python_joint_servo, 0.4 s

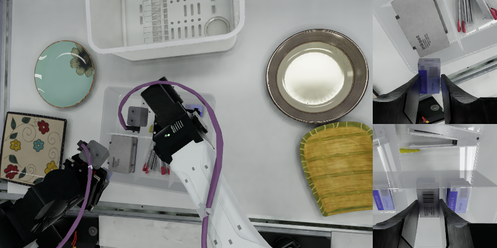R joints 35 109 79 -45 -16 -46, 304 -61 50, 4 37 -93, 100 -10 1, 28. L joints -48 71 59 -57 -7 -17, 175 133 125, 32 -18 -93, -49 -87 0, 27. Camera 298 -197 707, 2 20 -98, 1 -98 -20
right.servo_j([0.612, 1.896, 1.375, -0.786, -0.272, -0.809])
right.gripper.move(0.028)
left.servo_j([-0.840, 1.242, 1.022, -0.993, -0.123, -0.298])
left.gripper.move(0.027)

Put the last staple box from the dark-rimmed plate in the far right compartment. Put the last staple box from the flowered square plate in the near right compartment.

right.servo_j([0.609, 1.912, 1.346, -0.769, -0.271, -0.801])
right.gripper.move(0.043)
left.gripper.move(0.017)
